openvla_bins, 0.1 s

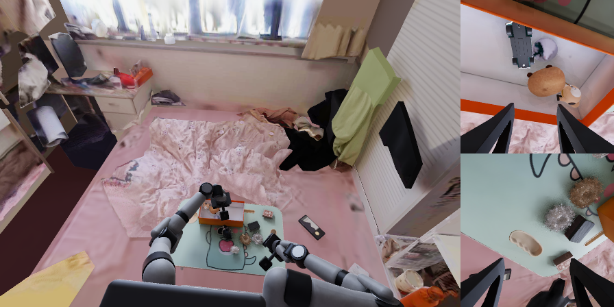R 193 436 1074, -15 36 92, -72 -68 15, 60. L -60 284 1252, -13 56 82, -97 11 -23, 39. Camera 1197, 2 -71 -71

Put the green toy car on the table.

129 128 128 128 128 128 175 128 132 130 128 127 129 111
